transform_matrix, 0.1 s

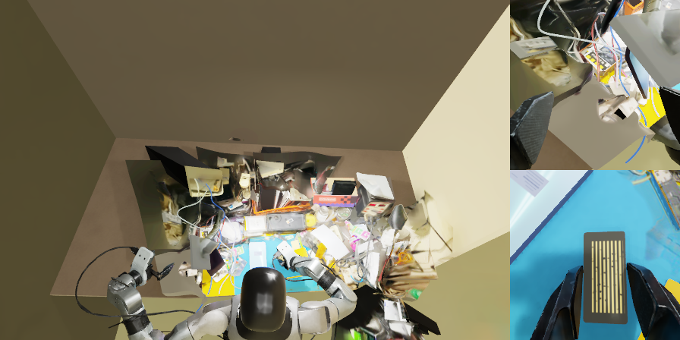R 259 -73 12, 40 42 -82, 71 -70 -2, 34. L 157 355 258, 70 -40 -59, -45 -89 6, 82. Camera -93 21 1229, 55 3 -84, 6 -100 0
right matrix: 0.581 0.711 0.396 0.259 0.575 -0.703 0.418 -0.073 0.576 -0.015 -0.817 0.012; gripper: 0.034
left matrix: 0.552 -0.454 0.700 0.157 -0.223 -0.889 -0.400 0.355 0.803 0.065 -0.592 0.258; gripper: 0.082

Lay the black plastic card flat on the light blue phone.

right matrix: 0.586 0.711 0.389 0.257 0.578 -0.703 0.414 -0.074 0.568 -0.018 -0.823 0.017; gripper: 0.026
left matrix: 0.552 -0.454 0.700 0.157 -0.224 -0.889 -0.400 0.355 0.803 0.064 -0.592 0.258
